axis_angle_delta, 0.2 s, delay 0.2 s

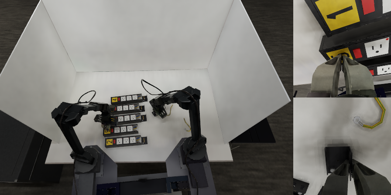R 293 -135 26, -2 -2 -100, -88 -47 3, 1. L 204 215 57, -32 11 -94, -33 -94 0, 0. Camera -155 -35 1071, 49 -3 -87, -10 -99 -2

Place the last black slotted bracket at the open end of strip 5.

right position: -5.2 4.2 3.5; rotation: 0.02 -0.01 1.00 30.4; gripper: 0.0
left position: 0.0 0.0 -0.3; rotation: -0.14 -0.39 0.91 0.3
